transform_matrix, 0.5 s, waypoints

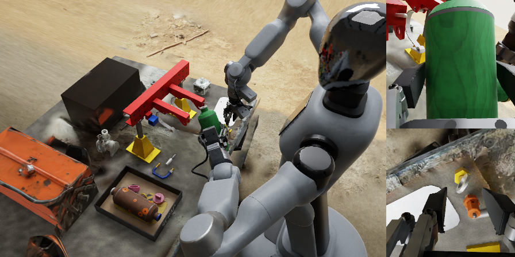R 377 -183 94, 4 -2 -100, 33 94 0, 42. L 392 2 237, 58 -79 -21, -72 -61 33, 76. Camera 40 778 1189, 32 -58 -75, -87 -49 1
right matrix: -0.943 0.330 0.040 0.377 0.329 0.944 -0.019 -0.183 -0.044 -0.005 -0.999 0.094; gripper: 0.042
left matrix: 0.388 -0.718 0.578 0.392 0.045 -0.611 -0.790 0.002 0.920 0.333 -0.205 0.237; gripper: 0.076

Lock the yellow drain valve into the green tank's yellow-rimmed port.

right matrix: -0.941 0.337 0.032 0.380 0.336 0.941 -0.023 -0.183 -0.038 -0.011 -0.999 0.039; gripper: 0.037
left matrix: 0.391 -0.717 0.577 0.392 0.046 -0.611 -0.791 0.002 0.919 0.336 -0.205 0.237; gripper: 0.035
